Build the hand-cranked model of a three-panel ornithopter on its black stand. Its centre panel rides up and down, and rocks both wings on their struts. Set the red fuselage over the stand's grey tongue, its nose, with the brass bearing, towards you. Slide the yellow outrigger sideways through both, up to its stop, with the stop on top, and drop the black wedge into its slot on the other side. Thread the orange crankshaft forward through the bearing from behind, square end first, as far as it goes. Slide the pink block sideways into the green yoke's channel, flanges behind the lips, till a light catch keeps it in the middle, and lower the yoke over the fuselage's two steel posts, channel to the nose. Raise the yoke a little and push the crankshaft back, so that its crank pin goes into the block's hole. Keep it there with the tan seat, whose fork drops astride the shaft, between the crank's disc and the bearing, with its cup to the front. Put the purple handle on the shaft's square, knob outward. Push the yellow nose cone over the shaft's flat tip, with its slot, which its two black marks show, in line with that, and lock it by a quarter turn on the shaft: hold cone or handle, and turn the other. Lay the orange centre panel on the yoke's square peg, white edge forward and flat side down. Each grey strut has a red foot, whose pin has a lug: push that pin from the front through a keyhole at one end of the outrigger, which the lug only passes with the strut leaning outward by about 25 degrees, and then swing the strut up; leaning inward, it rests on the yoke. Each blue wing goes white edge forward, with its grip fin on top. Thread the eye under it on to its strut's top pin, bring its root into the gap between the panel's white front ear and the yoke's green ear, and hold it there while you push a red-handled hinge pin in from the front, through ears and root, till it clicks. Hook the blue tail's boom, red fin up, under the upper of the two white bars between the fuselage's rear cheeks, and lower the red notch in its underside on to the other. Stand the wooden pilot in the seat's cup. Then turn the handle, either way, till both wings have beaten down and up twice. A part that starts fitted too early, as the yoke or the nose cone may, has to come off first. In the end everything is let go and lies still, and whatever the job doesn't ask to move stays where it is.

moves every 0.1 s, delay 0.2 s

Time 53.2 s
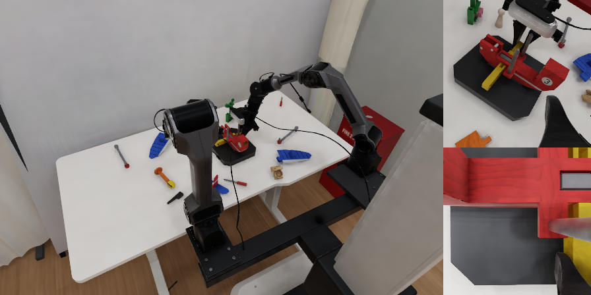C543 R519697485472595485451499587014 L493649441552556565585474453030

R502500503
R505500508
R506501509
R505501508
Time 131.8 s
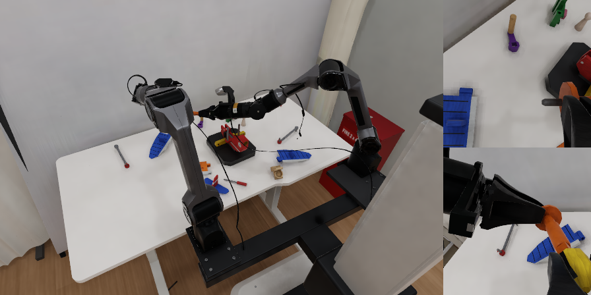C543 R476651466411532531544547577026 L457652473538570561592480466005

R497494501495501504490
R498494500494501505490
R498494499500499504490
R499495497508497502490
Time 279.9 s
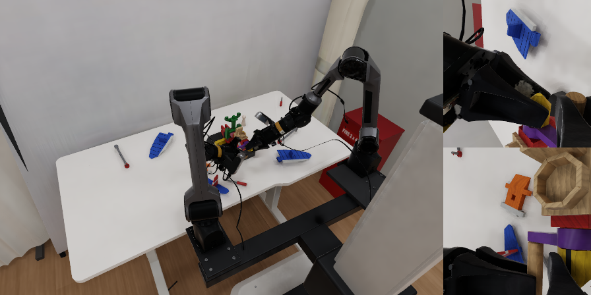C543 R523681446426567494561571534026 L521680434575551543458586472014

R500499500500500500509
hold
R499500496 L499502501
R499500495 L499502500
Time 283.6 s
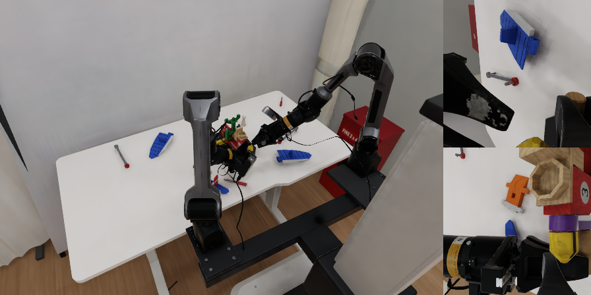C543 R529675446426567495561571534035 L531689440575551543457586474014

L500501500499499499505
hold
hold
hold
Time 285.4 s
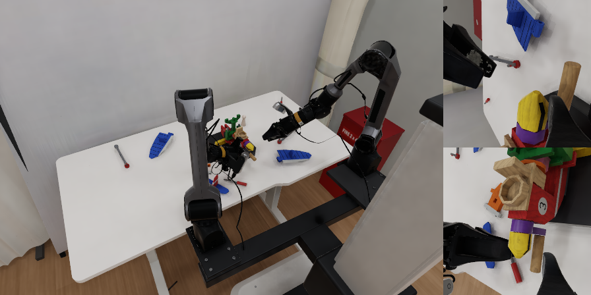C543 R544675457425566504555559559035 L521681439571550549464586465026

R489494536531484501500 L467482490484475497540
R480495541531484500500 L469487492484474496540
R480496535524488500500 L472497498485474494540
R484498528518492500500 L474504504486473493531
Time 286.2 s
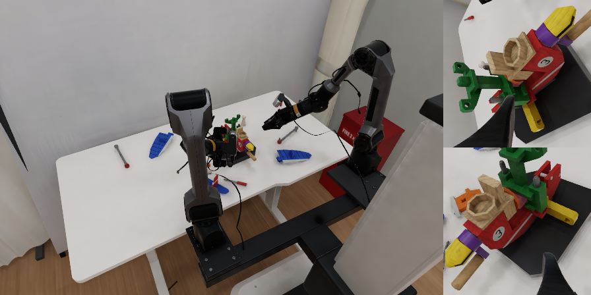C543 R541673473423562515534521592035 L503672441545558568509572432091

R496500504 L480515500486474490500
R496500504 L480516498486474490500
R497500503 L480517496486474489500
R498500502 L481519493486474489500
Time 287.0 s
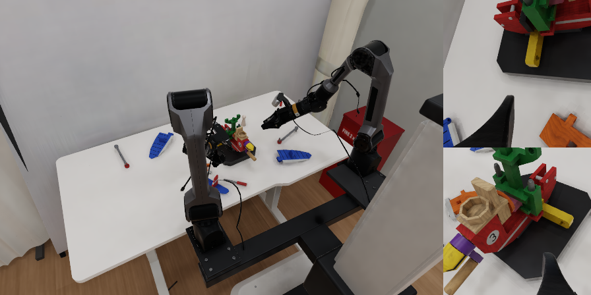C543 R540674475423562516535520591035 L489678445517567572567546442091

L487522483486475487500
L489522481486475487500
L490521480486475487500
L492521478486475487500
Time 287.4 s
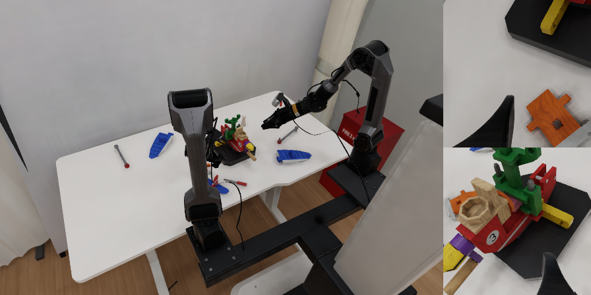C543 R540674475423562516535520591035 L482683442505574567590526465091

L493521477487474487500
L495522476487474487500
L497521475487475487500
L498520475488476487500
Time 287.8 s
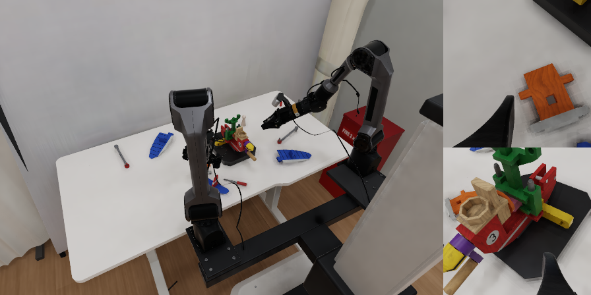C543 R540674475423562516535520591035 L478687439497579561599512489091

L501517478490482489500
L502514480491487492500
L504510485493494495500
L505508488494499498500
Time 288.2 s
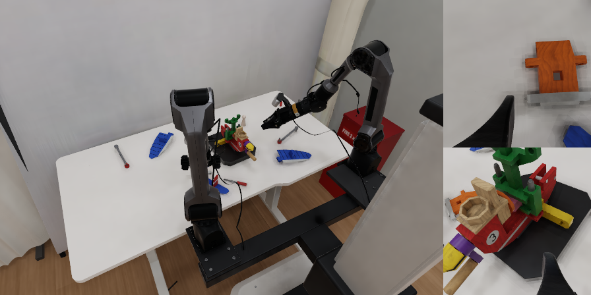C543 R540674475423562516535520591035 L476691434493584554599500514091

L506507490495501499500
L506506490495502500500
L505506491496503500500
L505506491496503500500
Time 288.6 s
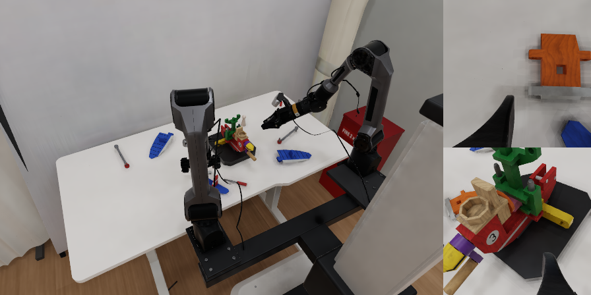C543 R540674475423562516535520591035 L476692433492585552598498518091

L504505493496503500500
L504503495497503500500
L502502497
hold
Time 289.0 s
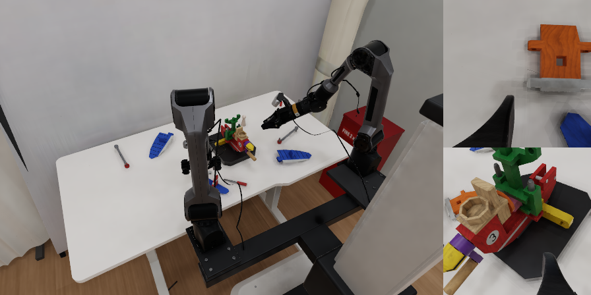C543 R540674475423562516535520591035 L477693431493587549598498517091

hold
hold
L499506504
L499513507
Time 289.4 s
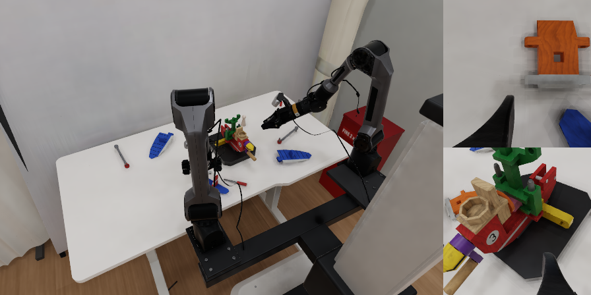C543 R540674475423562516535520591035 L477693431494587549599498515091

L498521514
L497525523504498500500
L496522525505498500500
L496517523505498500500
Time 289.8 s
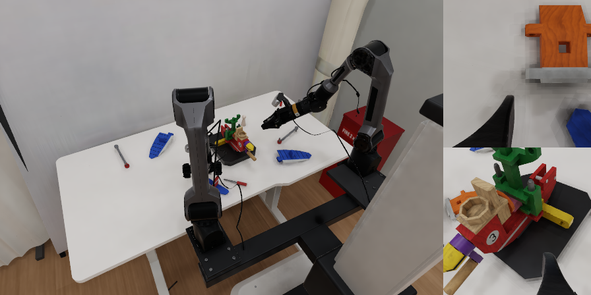C543 R540674475423562516535520591035 L477701432494589546599499515091

L497510518504499500500
L497504515504499500500
L497500512504499500500
L497499508503498500500
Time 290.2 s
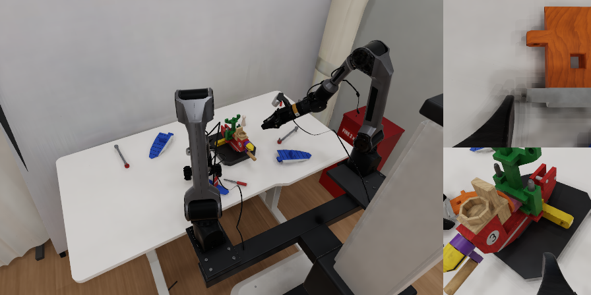C543 R540674475423562516535520591035 L477706436494588547599499515091

L497499506
L497500505
L498500505502498499471
L498499504501499499471
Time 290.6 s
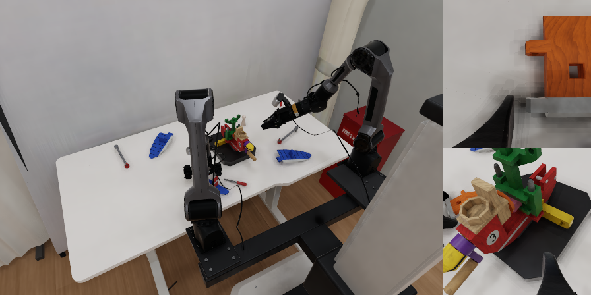C543 R540674475423562516535520591035 L477706437494587549599499515091

L498500502500499499485
L499500501500499500490
L499500500500499500490
L499500500500500500490
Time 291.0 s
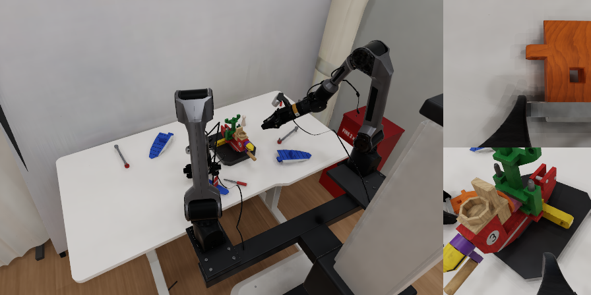C543 R540674475423562516535520591035 L477706438494587550599498516074

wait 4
R500495502502499502500 L500495500
R500490504504499504500 L501489500
R499478506510497509500 L504475503500500499490
R500468507514496512500 L506461507500500498490
R502460504517496514500 L515448514500501495490
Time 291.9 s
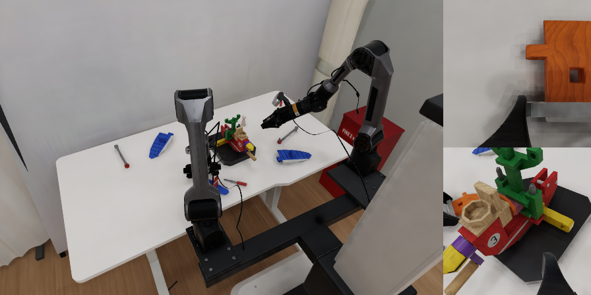C543 R539671476420558517532518593035 L477705437494588548599498516074

R504458499518496514500 L523440518499501492490
R505466497515497511500 L527434514498501491490
R505474497512499509500 L527430508496502492490
R504486497506500505500 L524427498496503493490
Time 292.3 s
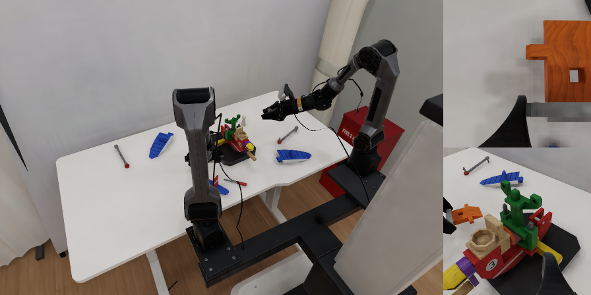C543 R539658477411541522526504597035 L481687442499589546598492517074

R504494498503501502500 L522426491495502494490
R504498499 L517428484495500496490
R504499498 L513430479495498498490
R503500498 L512445492495494501490
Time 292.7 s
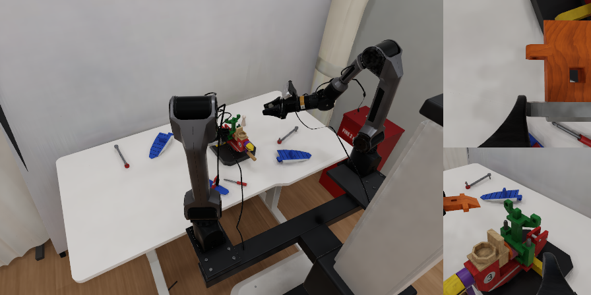C543 R539654477410536524525500597035 L488664441506591541597485518074

R503500498 L513459508496491504490
R503500498 L520480532498486506490
L526498549500484508490
L534510557503483508490
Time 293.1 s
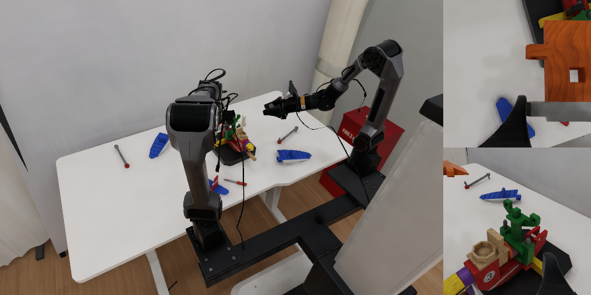C543 R540654477410536524526500597035 L492649443500593536595489528074

L539513557506483508490
L540513549508485507490
L538514541510487506490
L526511526508491504490
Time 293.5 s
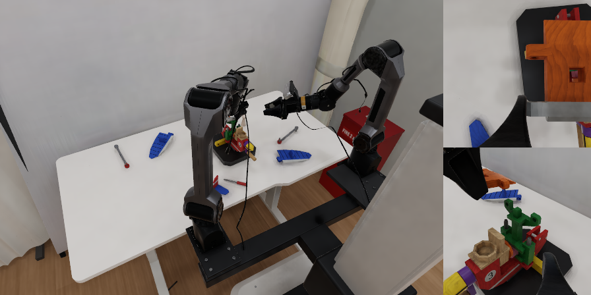C543 R540654477410536524526500597035 L504655462484591537589497546074

L515508514506495502490
L507502506503499501490
L505497504
L505495503
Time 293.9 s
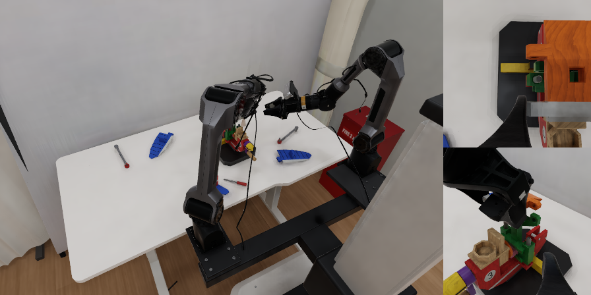C543 R540654477410536524526500597035 L509661468476588540585498553074

L505495502
L504495502
L504494502
L504495502
L503496501
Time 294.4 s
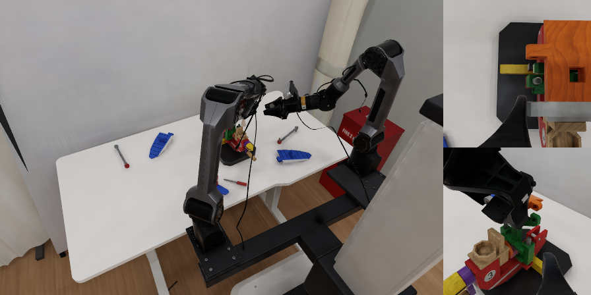C543 R540654477410536524526500597035 L510661469477588541585498553074

L501497500
L500497500
L500498500
L500498500
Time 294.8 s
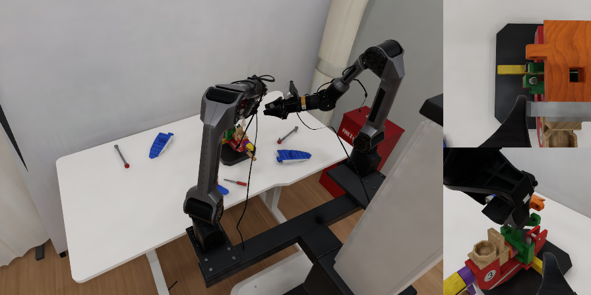C543 R540654477410536524526500597035 L510660469477588542585498552074

L500498500
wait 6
L502501500500499501490
L504501499
L504501499
L502502499
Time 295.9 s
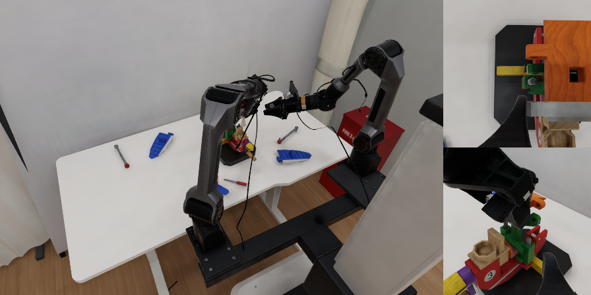C543 R540654477410536524526500597035 L511659469477587543586497552074

L499502500
L498502500
L498504500
L498506500
L499506500
L499507499
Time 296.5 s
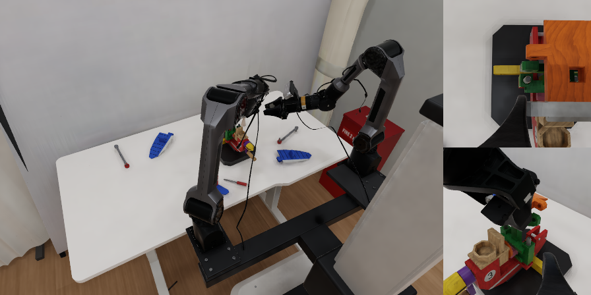C543 R540654477410536524526500597035 L512659469477587543586497552074

L499508499
L499509499
L498510499
L497510499499499501490
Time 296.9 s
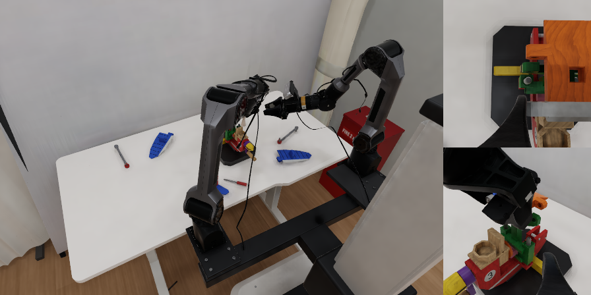C543 R540654477410536524526500597035 L512659469477587544585497552074

L498510499
L498510499
L499510499
L499510499
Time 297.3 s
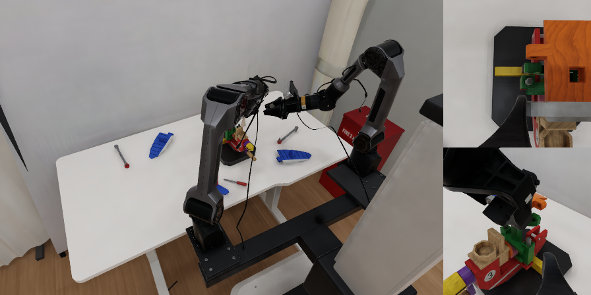C543 R540654477410536524526500597035 L511660469476587544585497553074

L499512499
L499515499
L499517499
L499515499
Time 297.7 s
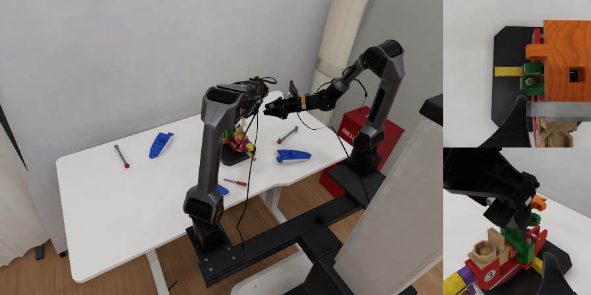C543 R540654477410536524526500597035 L511661469476587544585497553074

L499511499
L499509499
L499508499
L499508499
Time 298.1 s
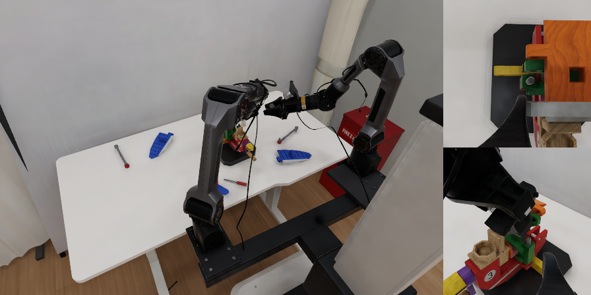C543 R540654477410536524526500597035 L511662469476587544585497553074

L499508499
L499507499
L499504499
L499502500
hold
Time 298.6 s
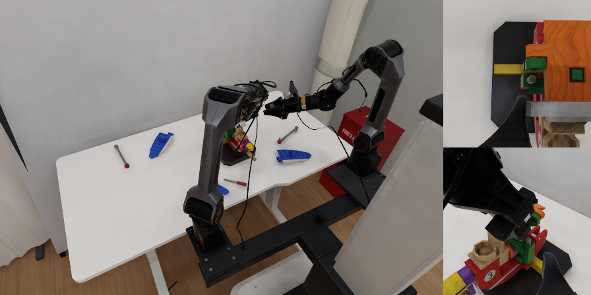C543 R540654477410536524526500597035 L511664469476587543585498553074

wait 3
L499502500
L500505500
L500504500
L500503500
L500503500
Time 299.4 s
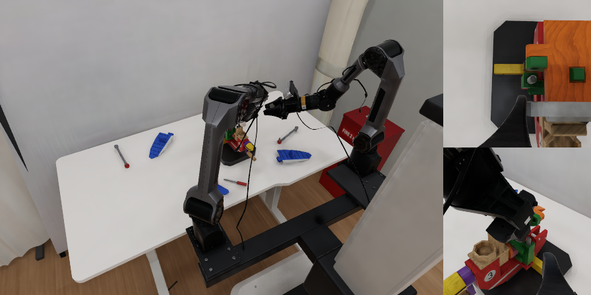C543 R540654477410536524526500597035 L511665469475587543585498553074

L500503500
L500503500
L500503500
L500503500
L500502499
L500502499
L500502499
L500502499
L500502499
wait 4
L500501500
L500500500
L500500500500500500514
L500500500500500500507
hold
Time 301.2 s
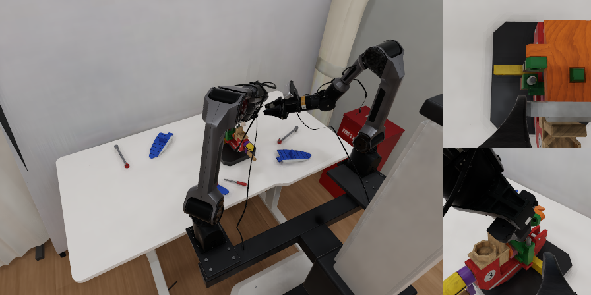C543 R540654477410536524526500597035 L511665469475587543585498553078

L499493502
L500490503
L500490503
L500490502
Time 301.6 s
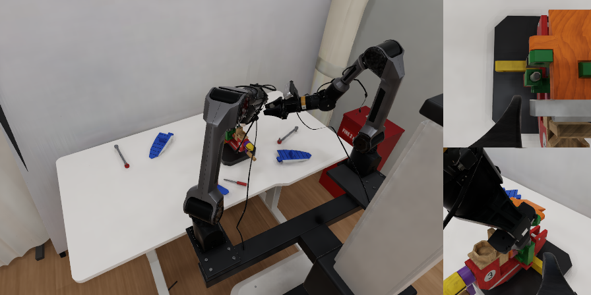C543 R540654477410536524526500597035 L511668469475587542585499553081

L500491502
L500493501
L500495501
L500498500
hold
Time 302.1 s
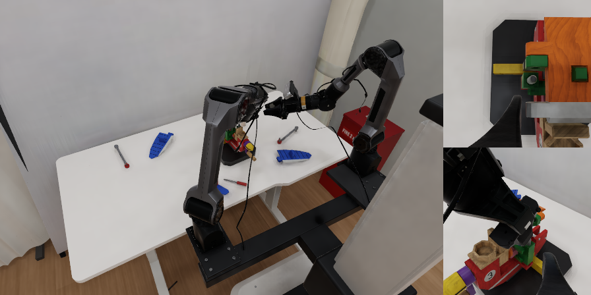C543 R540654477410536524526500597035 L511666469476587543585497553081

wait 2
R501504504502500497493 L502496497
R503509507505501494493 L504492495
R508519515510502486500 L506481489501501500500
R512527521515503480500 L508473484
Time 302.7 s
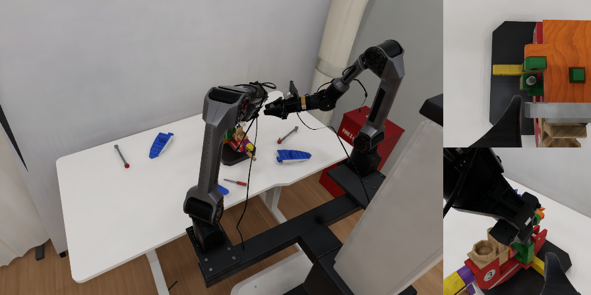C543 R540655477410537525526498597029 L511664469476587544585497553081

R518533525517503474500 L504463475505507502500
R520535525517502471500 L498459467509511504500
R523536522515500470500 L493460458514518506500
R526536518513498469500 L491461455517522507500
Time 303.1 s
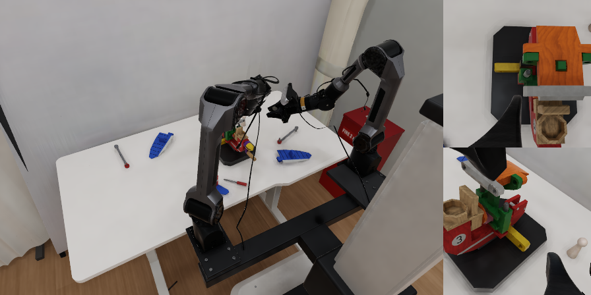C543 R547665484423553536526475593028 L512652462477584549587495549081

R528535513510496468500 L493470452519526506500
R530534509508494467500 L495477449519527505500
R530532507506492467500 L499490447517529504500
R530530505504491467500 L502498446516529504500
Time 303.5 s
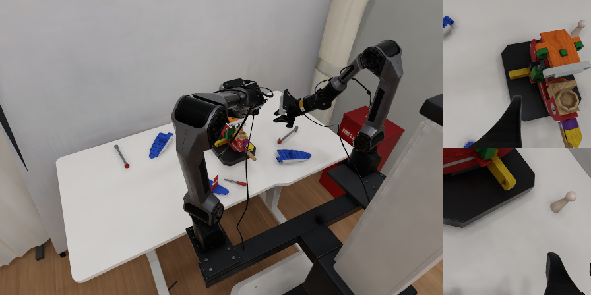C543 R557676488444572541511457590028 L507639446487570570597493525081

R525527509501489468500 L510509452513530504500
R520525512499487468500 L517516458511530504500
R515522513496485470500 L520517470507525503500
R513520511493482470500 L519516478504520502500
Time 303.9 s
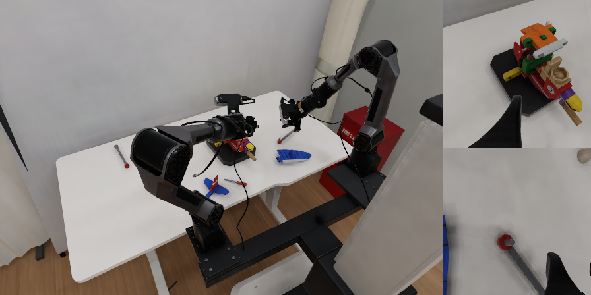C543 R567685491469587539486455588028 L507638430508557582600496493081

R509518504489480473500 L514510488502512501500
R508517499486481475500 L509507493500507500500
R505515493483480479500 L505505496499503500500
R502513489482479481500 L503505497
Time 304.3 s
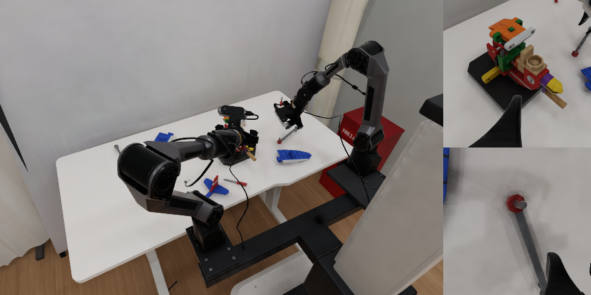C543 R571691494490596526456472585028 L512641425521553582597497477081

R500509488484482486500 L502506497
R499506488487486490500 L503506497
R499504491492492495500 L502505498
R499503495495495497500 L502503499
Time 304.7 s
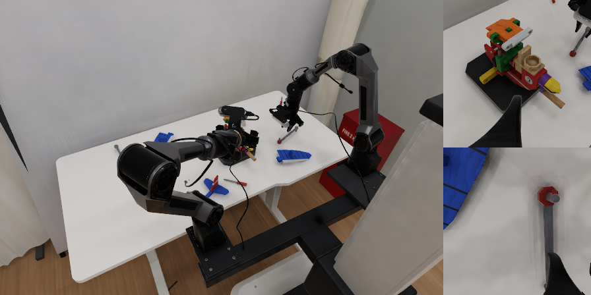C543 R571694491502600509438494579028 L512641425521554582597497477081

R498502497497497498500 L502502499
R498502498 L501502499
R499502499
R499502499
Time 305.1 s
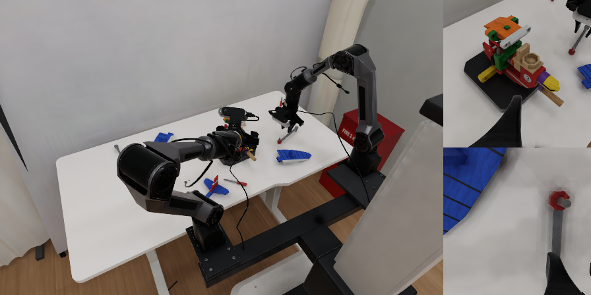C543 R571694490503600506436497577028 L513642424522554581597497476081

R499501499
hold
hold
hold
